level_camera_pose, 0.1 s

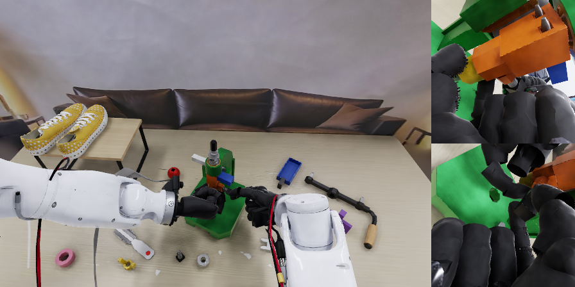R 45 551 377, -89 -2 45, -10 -96 -25, 14, tips -35 -135 193, -18 -151 190, -42 -128 96, -29 -131 86, -8 -124 83. L -9 572 406, 27 43 86, 95 0 -30, 24, tips -14 136 199, -9 163 184, -28 134 93, -16 135 89, 2 128 78. Camera 686, -1 69 73, 100 1 0
R511638344411498545490404475014t500500500i500500500m500500500r500500500l500500500 L498643351527543586595500470024t500500500i500500500m500500500r500500500l500500500

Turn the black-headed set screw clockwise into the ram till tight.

R511637345411497545501400495000 L498643351527543586595500470000
